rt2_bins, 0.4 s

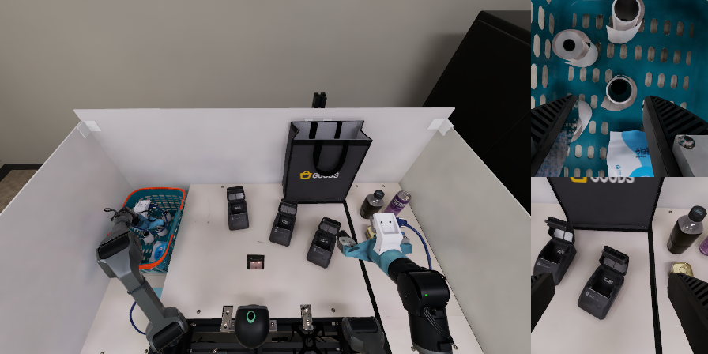R 204 -280 472, 76 3 -65, 5 -100 1, 96. L 430 524 94, 34 -2 -94, 3 -100 3, 54. Camera -78 -1 1063, 64 -1 -76, -1 -100 0

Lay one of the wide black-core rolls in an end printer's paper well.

0 128 128 128 128 128 128 1 134 127 105 127 128 126 115
